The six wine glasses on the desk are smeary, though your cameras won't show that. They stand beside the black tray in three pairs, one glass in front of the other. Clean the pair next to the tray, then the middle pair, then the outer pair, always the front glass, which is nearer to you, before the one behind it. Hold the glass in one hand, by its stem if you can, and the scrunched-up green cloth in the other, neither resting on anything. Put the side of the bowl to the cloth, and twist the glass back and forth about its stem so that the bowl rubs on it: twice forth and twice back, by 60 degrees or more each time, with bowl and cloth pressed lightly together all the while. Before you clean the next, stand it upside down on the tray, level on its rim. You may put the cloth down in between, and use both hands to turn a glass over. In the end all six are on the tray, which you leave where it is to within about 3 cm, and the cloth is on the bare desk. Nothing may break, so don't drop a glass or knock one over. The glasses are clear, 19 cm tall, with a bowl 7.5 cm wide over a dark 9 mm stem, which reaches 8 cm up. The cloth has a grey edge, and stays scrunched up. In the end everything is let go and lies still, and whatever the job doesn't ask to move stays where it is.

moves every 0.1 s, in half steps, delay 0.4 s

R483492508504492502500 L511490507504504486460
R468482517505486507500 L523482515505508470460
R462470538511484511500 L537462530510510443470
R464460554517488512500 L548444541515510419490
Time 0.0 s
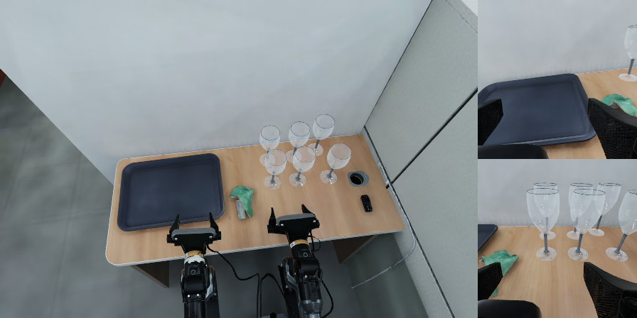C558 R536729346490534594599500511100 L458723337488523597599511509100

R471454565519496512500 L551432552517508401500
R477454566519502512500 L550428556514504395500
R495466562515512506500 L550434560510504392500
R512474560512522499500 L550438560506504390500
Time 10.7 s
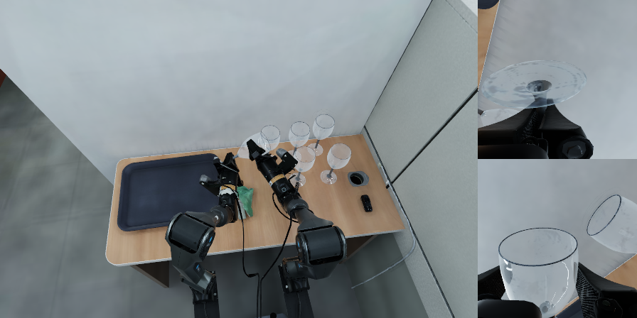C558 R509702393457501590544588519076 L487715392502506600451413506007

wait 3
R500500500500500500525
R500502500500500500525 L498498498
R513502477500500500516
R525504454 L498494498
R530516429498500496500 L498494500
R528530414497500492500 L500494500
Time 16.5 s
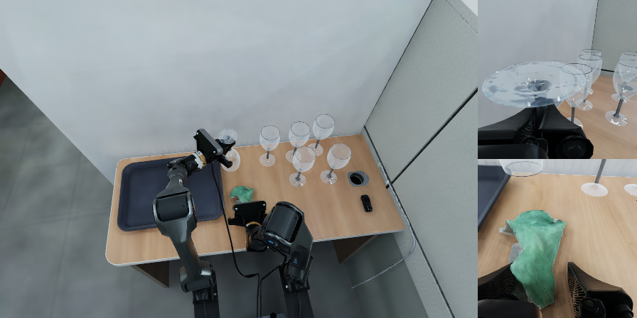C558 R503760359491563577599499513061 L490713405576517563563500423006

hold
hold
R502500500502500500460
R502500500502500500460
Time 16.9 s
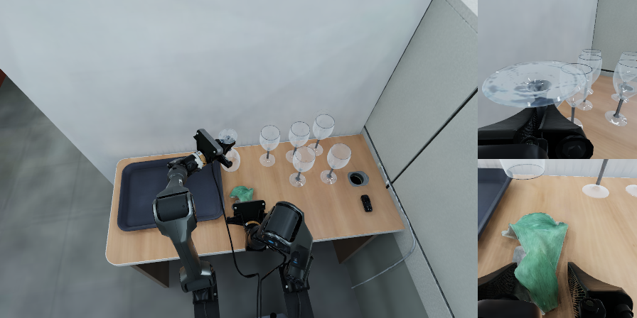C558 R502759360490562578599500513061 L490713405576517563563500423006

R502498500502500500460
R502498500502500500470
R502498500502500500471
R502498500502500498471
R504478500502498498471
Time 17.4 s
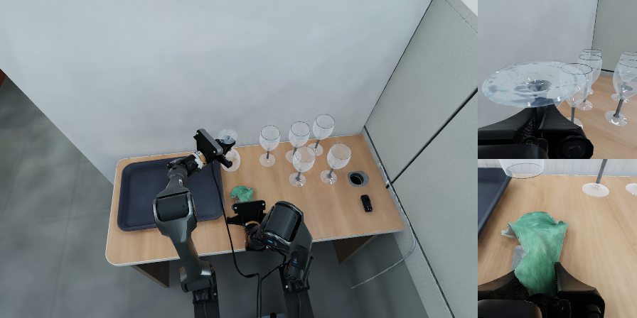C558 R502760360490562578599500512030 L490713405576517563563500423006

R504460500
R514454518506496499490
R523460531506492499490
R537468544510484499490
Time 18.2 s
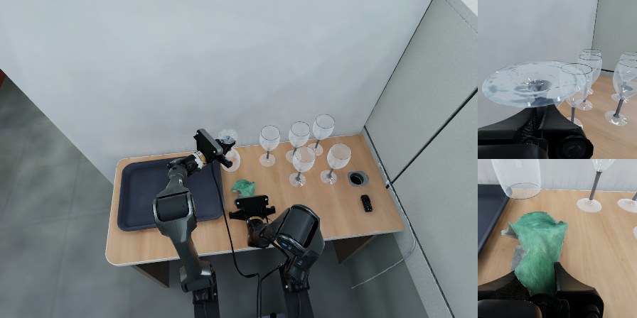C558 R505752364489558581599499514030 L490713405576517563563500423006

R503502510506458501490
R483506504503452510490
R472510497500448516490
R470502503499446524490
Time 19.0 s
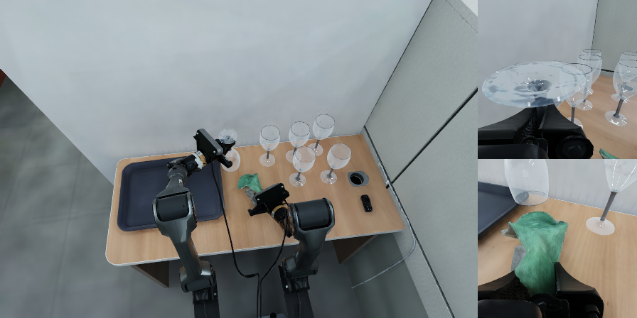C558 R513752371460553575588499548030 L490713405576517563563500423006

R545482565515466496490
R517490550509480495490
R489494541504490496490
R483496524
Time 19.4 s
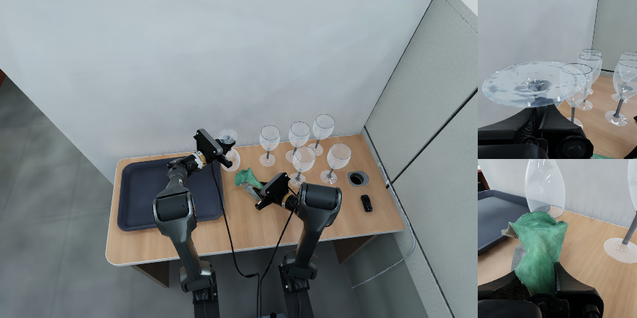C558 R512750379432543559568506573030 L490713405576517563563500423006

R490498515
R503500512
R505500513
R505500513
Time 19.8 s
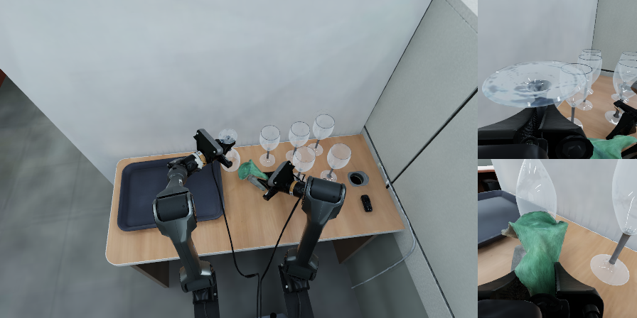C558 R515748387426541553559502581030 L490713405576517563563500423006

R505500513
R505500509
R503500506
hold
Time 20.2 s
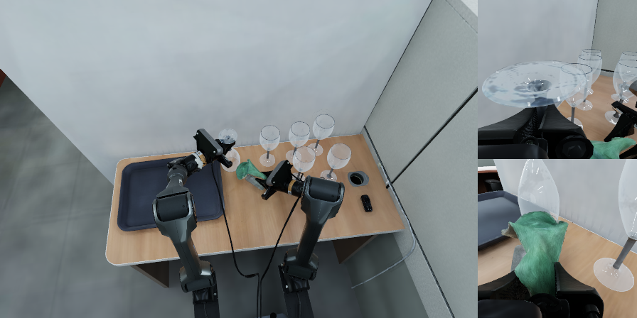C558 R514748387425540552558502582030 L490713405576517563563500423006

hold
hold
hold
R487500505
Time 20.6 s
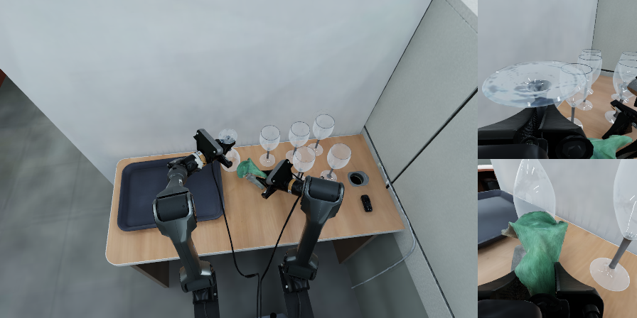C558 R514748388426541554559501581030 L490713405576517563563500423006

R477500512 L500502500
R470502517
R472502517
R483502512 L500502502500490498494
R493498507 L500500500498480496494
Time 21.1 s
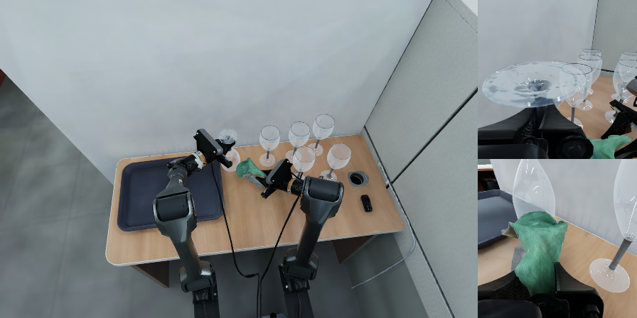C558 R513748389426541553559501581030 L490713405576517563563500423006

R498498504 L498498502498456496494
R498496502 L496494504500436496494
R496494502 L494494503500426498494
R496494502 L492492503500424496494
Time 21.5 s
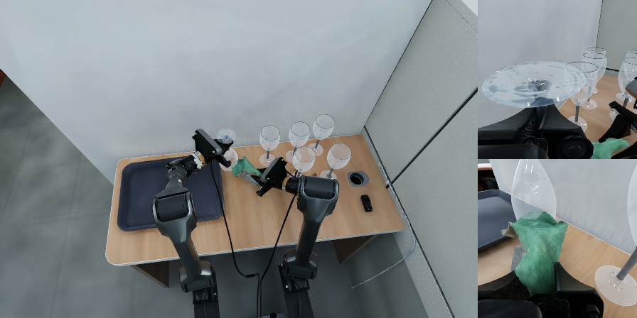C558 R510749391426542553559501581030 L488714406573518566567501426006

R494494499 L494492501500430496494
R494496499 L494492499502436496494
R494496497 L494492497502436496494
R496496498 L494492495500436496494
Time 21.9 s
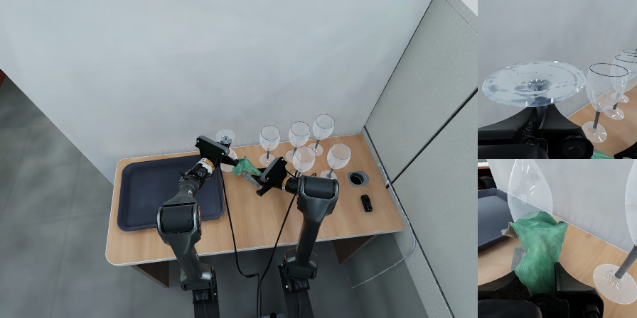C558 R510749391427542554560501580030 L486715407545518587589501454006

R496496498 L495492493500432496494
R496496498 L499490494502428496494
R496496498 L509492493502440496494
R496498500 L517492492500456498494
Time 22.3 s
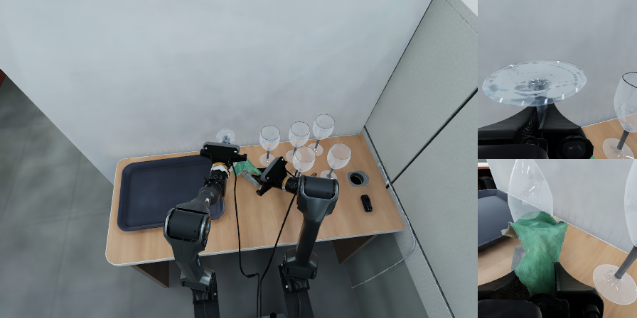C558 R510749392427542554560501580030 L484715408509518598600501491007

L523494494500490498494
L530494499502518498494
L542496503502552498494
L550496501502576498494
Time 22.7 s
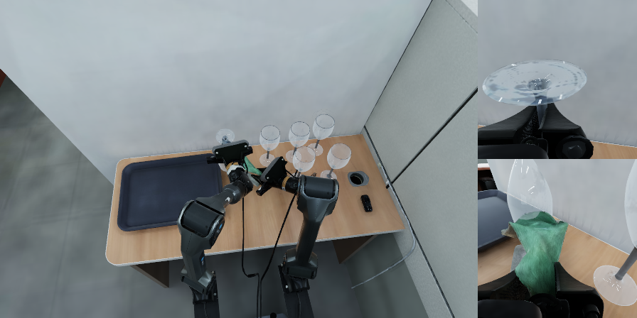C558 R510749392427542554560501580030 L482714407470517594595500530007

L552496500500584500494
L553500494498584502494
R504502500 L549502489496580502494
R504502502 L546504485496576502494
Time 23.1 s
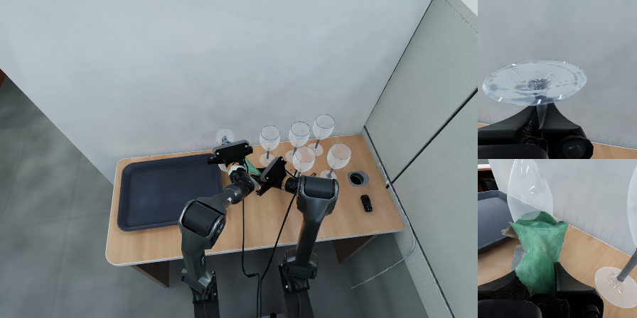C558 R509749391426541554559501581030 L481714407470516594595501530007

R504502502 L542506483496578502494
R504502502 L540508480496582502494
R506502503 L538506480496586502494
R504502502 L535506478496590502494
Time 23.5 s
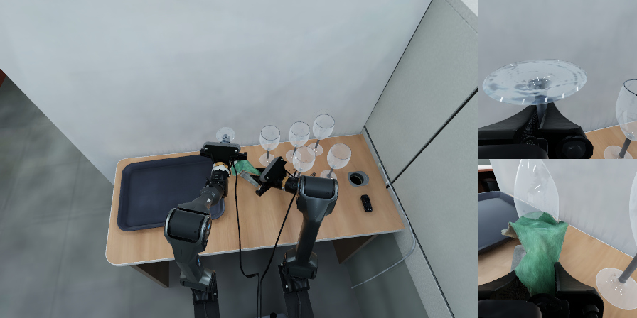C558 R509749391426541553559501581030 L485713408515515598599500485007

R504502502 L525506477496574502494
R504502502 L519506476496560502494
R504502502 L514502481496524500494
R504502500 L509500487498498498494
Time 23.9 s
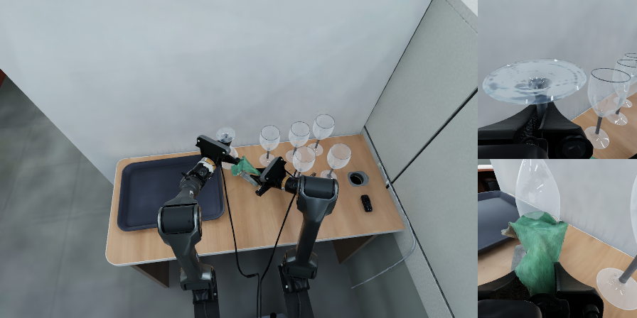C558 R509749391426541553558501581030 L487713408553516584584501446007

L503498494498462496494
L496498500498440496494
L496496502500428496494
L494494501500426496494
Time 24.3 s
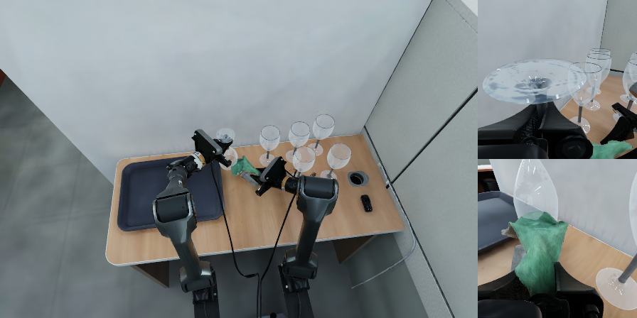C558 R509749391426541553559501581030 L487714407571518568569501427007

R496498498 L494494499500430496494
R494498497 L496492498500434496494
R494498497 L496492498500436496494
R496498498 L494492495500436498494
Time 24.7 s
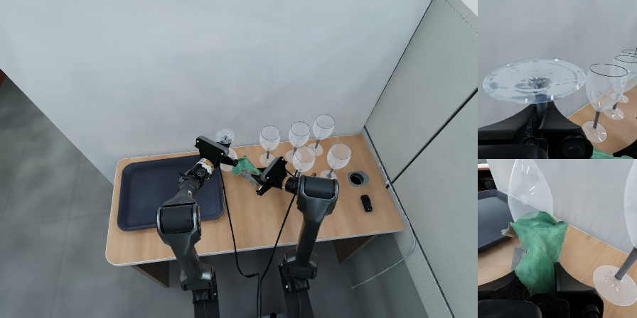C558 R510749392427542554560501580030 L486715407545518587589501454007

R496498498 L497492494500432496494
R496498498 L501490494502428496494
R496498498 L509490495502442496494
R496498498 L515492492502456498494
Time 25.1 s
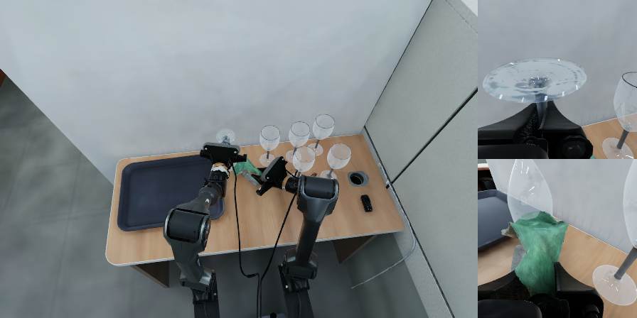C558 R510749392427542554560501580030 L484715407508518598600501491007

R496498498 L523494494502490498494
L528492499502518500494
L538492502502552500494
L546494501502574500494
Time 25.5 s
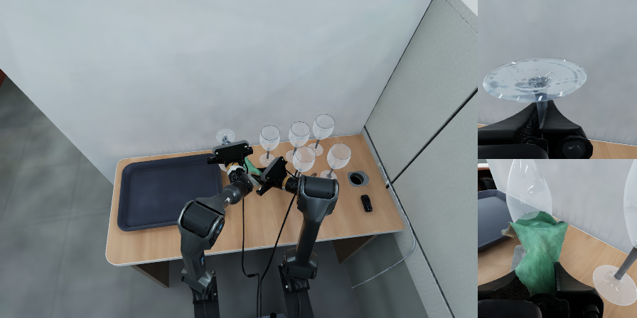C558 R510749392427542554560501580030 L482714407470518594595500530007

L548496499500582500494
L549498495500584502494
R504500502 L547500491498580502494
R504502502 L544502487496576502494
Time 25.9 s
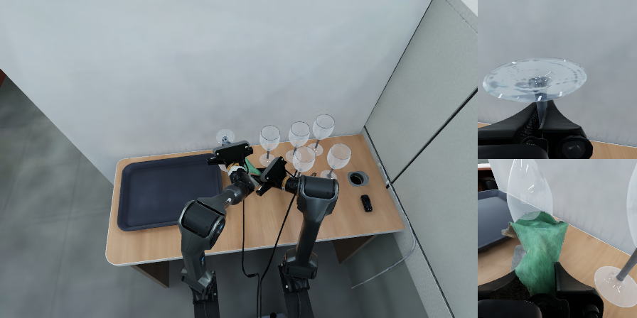C558 R509749391426541553559501581030 L482714407476516596597500524007

L540504482496578502494
L536506480496580504494
L534504482496586502494
L532504479498588502494
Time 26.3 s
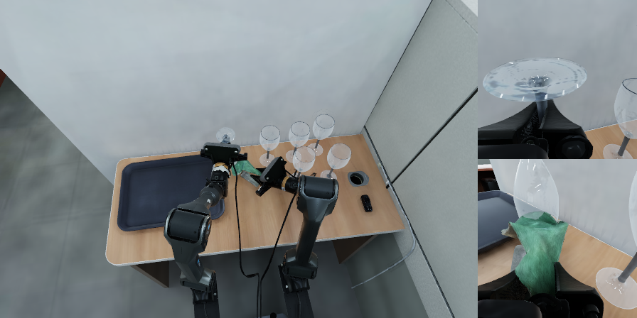C558 R509749391426541553559501581030 L485713408516515598599500484007

R519502490 L524504479496574502494
R534502480 L517504478498560502494
R528502479 L514500481498536500494
R516502482 L509498487500520500494
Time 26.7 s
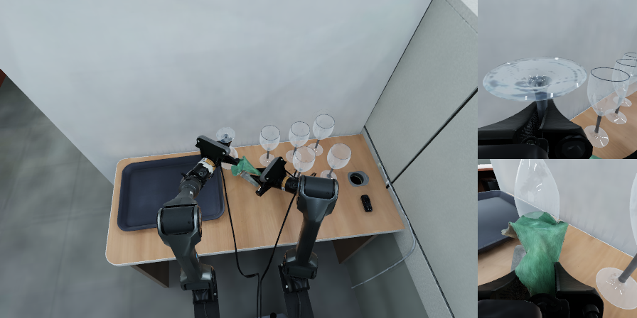C558 R509749391426541553558501581030 L486713408548516586587501451007

R504500486 L505496492502508500494
R501500488 L500496498
R501500488 L500496500
R501500488 L500496500
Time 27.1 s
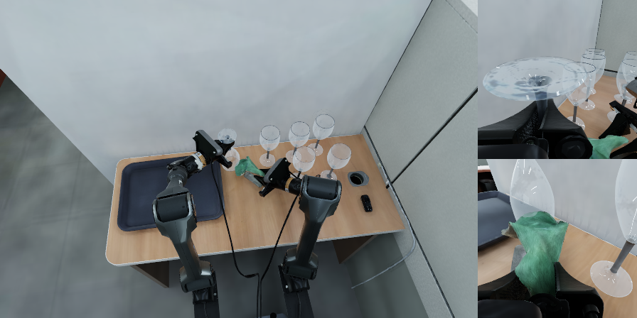C558 R512749390427541554560502580030 L489714405575518564565499424007

R501500490 L500496498
R501502494
hold
hold
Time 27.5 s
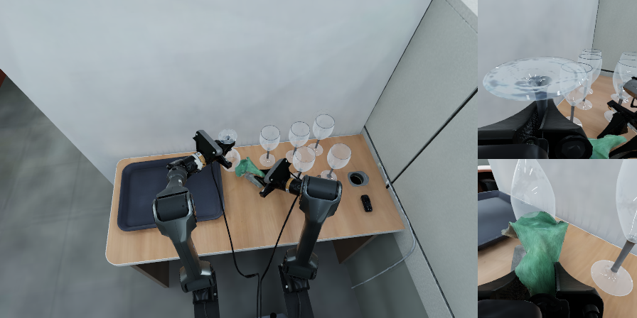C558 R513749390426541554560502580030 L490714405576517563564499423007

hold
hold
L478494514500496500494
L459488526500492500494
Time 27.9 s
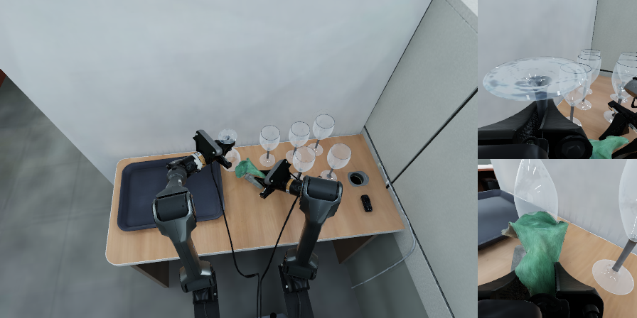C558 R513749389426541553559501581030 L490714405576517562563499423007

R499510506496508496490 L418490529502466496494
R499520512491516491490 L388496526501440494494
R503538510484530482490 L362512511497420494494
R505552509477540475490 L345520501494412497494
R510552501476538477490 L334520492496412500494
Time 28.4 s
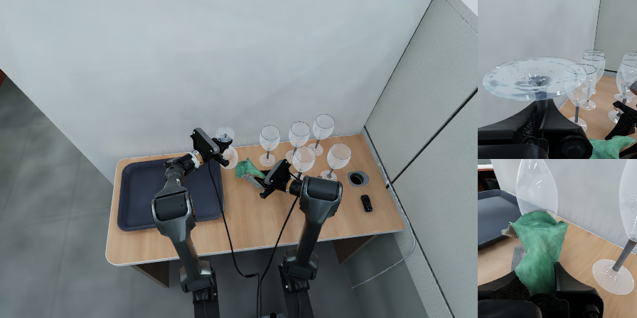C558 R513749389426541554559501581030 L486712407575516565565501424007

R513544495478532481490 L330518487496414500494
R513534493481522486490 L329508485500416500494
R511526491485518488490 L329502483500418500494
R507518495491512493490 L329496479502422502494
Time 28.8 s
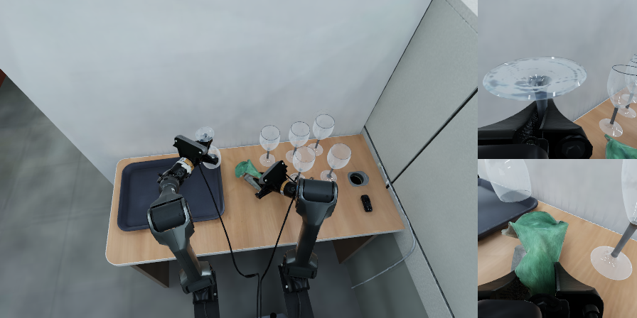C558 R512754389438552559570502571030 L465714408544515589590499456007

R504510496494506495490 L330492475502424502494
R502504500 L334492470502426502494
L337492466502426500494
L342502456498428498494
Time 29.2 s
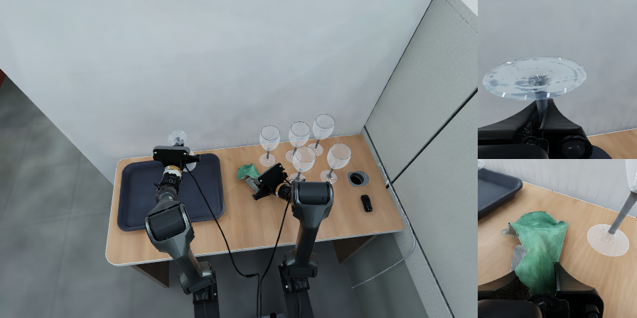C558 R514759388449561561578502562030 L438715407500515599600500500007

L349514449495428493494
L379538448493440491494
L407554454491452491494
L449562472495472493494
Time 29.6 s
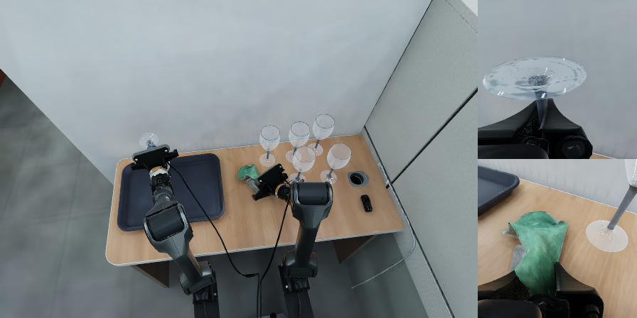C558 R514759388451562561579502561030 L411713402459513590591501541007

L477558489498488498494
L494542499
L502532500
L506520501
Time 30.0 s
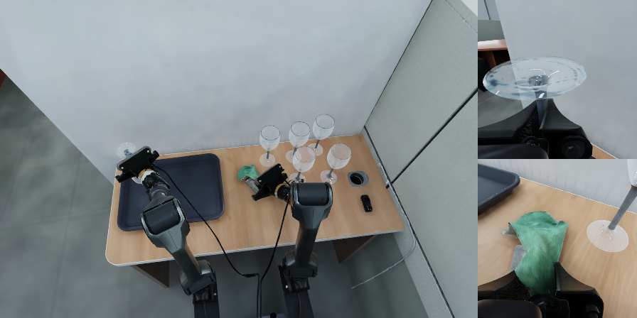C558 R514760388451563561579502561030 L393718395434518573574500567007

L508510501
L508508501
L508508501
L508508501
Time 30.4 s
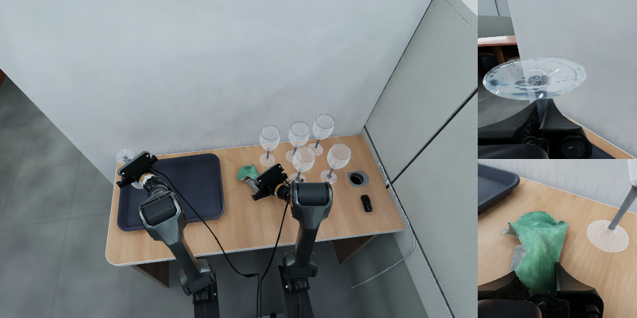C558 R514760388451563561579502561030 L389726394430520568570500572007

L508508501
L506508501
L506508501
L504506500
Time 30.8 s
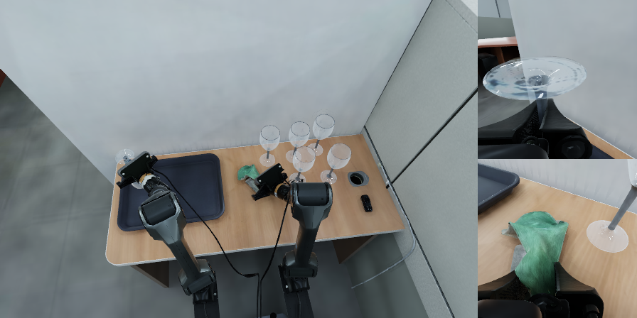C558 R514760388451563561579502561030 L389726394429518568569499572007

L502508498
L500508498
L500506498
L502506500
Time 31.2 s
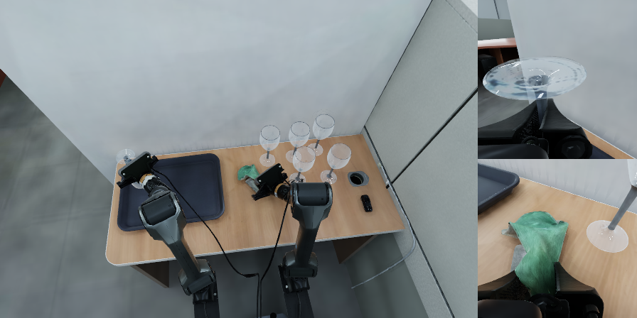C558 R514760388452563561579502561030 L389726394430518569570500571007

L502506500
L502506500
L500506498
L500504498
L500504500
L502506500
L500504500
L500504500
L500504500
R500500500500502500540 L502504500498500498540
R500500500500500500540 L502504498498500498540
R502500498500500500540 L500500498500500500540
R498496500502500502540 L498492498502500502520
R498472498509498507529 L514484485504500502506
R501450494519498514514 L529480473
R505420492530502519500 L555472460508500499500
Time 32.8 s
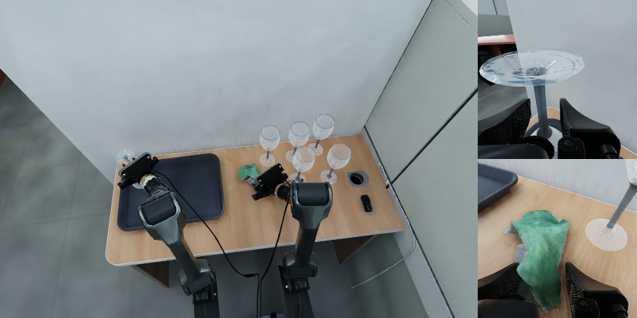C558 R515760388452563561580502560063 L390728393431521569570500571043

R505398490538504522500 L575464456514502498500
R502422502533512510500 L601462479532506479500
R500452516524522499500 L618462505548510463500
R502488518511532489500 L630462524558514448500
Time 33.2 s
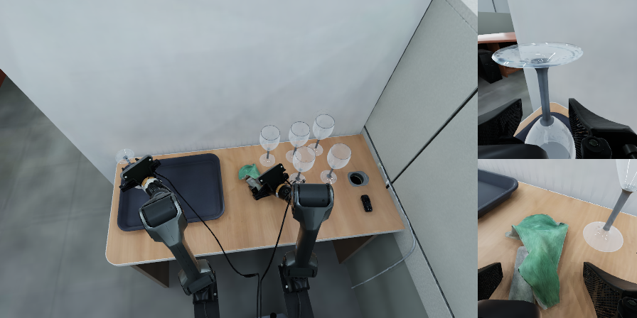C558 R515757387451559564580503560099 L393729390431522569571500571055

R503506512502536482500 L634462527561516442500
R509500513502540482500 L635462519559516436500
R514484518506542485500 L636464511558518432500
R519450528513546491500 L635466501554518427500
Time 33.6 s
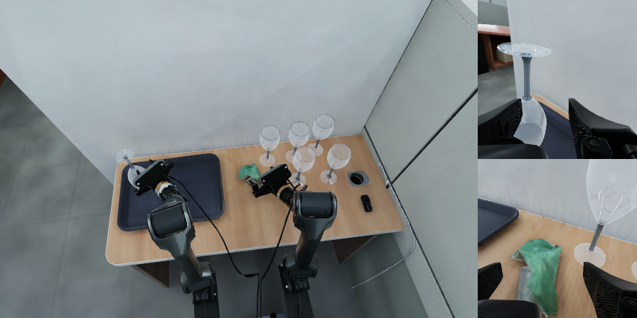C558 R515747389454547575585498553099 L410725388437520575572480566055

R522420539521550496500 L631468494550518425500
R523390545526554505500 L628470486547520421500
R526374541525556511500 L625470480543520420500
R525378527520554516500 L620472469539522416500
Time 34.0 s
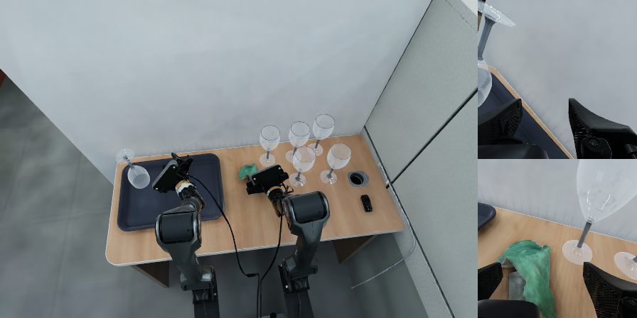C558 R516747391476550583593489534099 L433721391452516586562437547055

R525386513516552522500 L619474465535522415500
R520412500508542519500 L613476458530524413500
R517434494504532517500 L610476454526524412500
R513460493503518508500 L596478450521522416500
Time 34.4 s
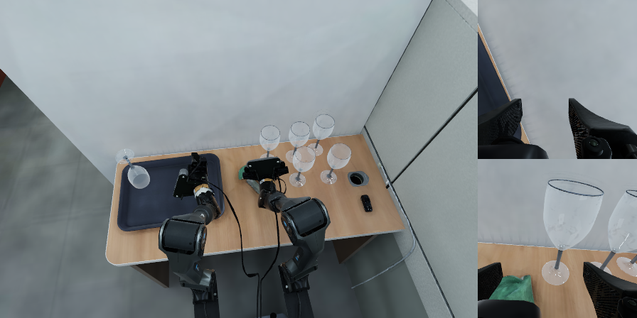C558 R518735397498541591599487508099 L453719390466513593535410526055

R508474497504508502500 L584480451517522421500
R506480499 L561482460511516439500
R504480500 L544484469509512455500
R504480500506502499500 L522484482507506475500
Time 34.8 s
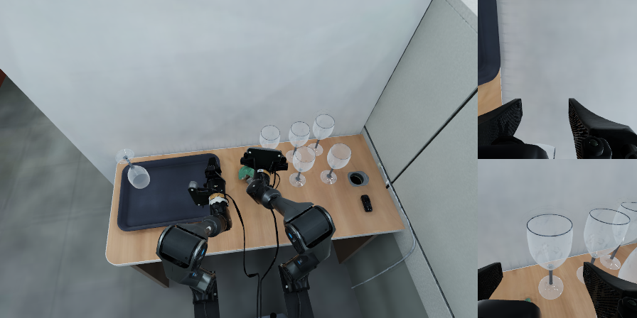C558 R520721399517538591598500482099 L475716382487510599484402508055

R504480500 L507486491506502487500
R502484502 L500488496505500494500
R502488502 L500490498
R500494500 L500490498
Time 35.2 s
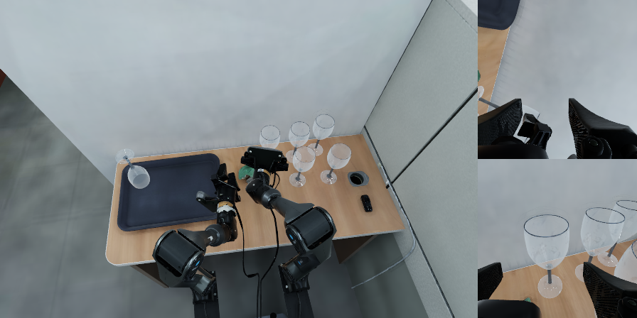C558 R521720399518538591598500480099 L485715377499509600455411507055

L500490498
L500492498
L498494498
hold
